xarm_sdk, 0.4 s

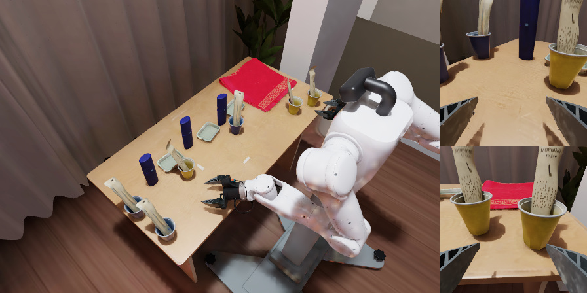R 254 -455 58, 94 -4 -34, -5 -100 0, 80. L 362 300 49, 79 51 -35, 54 -84 0, 80. Camera -68 697 1082, 41 -47 -78, -75 -66 0
right.set_servo_cartesian([254.2, -455.3, 57.8, -180.0, -70.1, -2.7])
right.set_gripper_position(845)
left.set_servo_cartesian([361.7, 300.5, 48.7, -179.4, -69.5, 32.1])
left.set_gripper_position(844)

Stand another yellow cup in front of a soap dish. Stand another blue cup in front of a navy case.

right.set_servo_cartesian([246.3, -482.8, 59.1, -180.8, -70.1, -4.3])
right.set_gripper_position(850)
left.set_servo_cartesian([332.9, 400.1, 52.5, -180.1, -69.6, 52.5])
left.set_gripper_position(850)
